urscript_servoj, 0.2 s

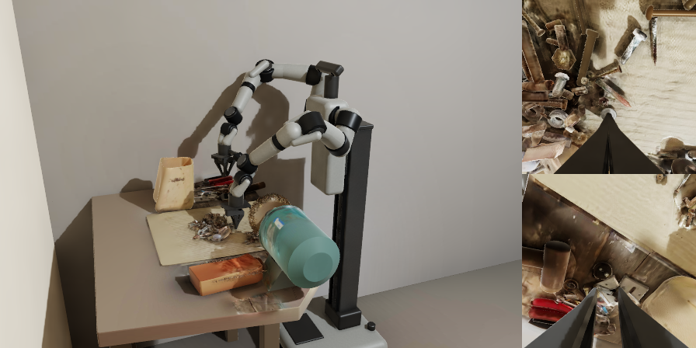R joints -98 28 -106 -88 24 11 -52, 426 -92 132, 0 1 -100, 88 48 0, 21. L joints 55 163 64 -107 66 34 -39, 464 172 14, 2 -1 -100, -100 -8 -2, 0. Camera 918 1698 806, -32 -88 -34, -94 34 0
servoj([-1.7110, 0.4877, -1.8548, -1.5285, 0.4157, 0.1978, -0.9097]) # right
rq_move(196) # right
servoj([0.9636, 2.8468, 1.1091, -1.8646, 1.1479, 0.5971, -0.6813]) # left
rq_move(255) # left

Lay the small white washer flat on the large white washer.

rq_move(194) # right
servoj([0.9591, 2.8264, 1.0982, -1.9066, 1.1441, 0.6074, -0.6749]) # left
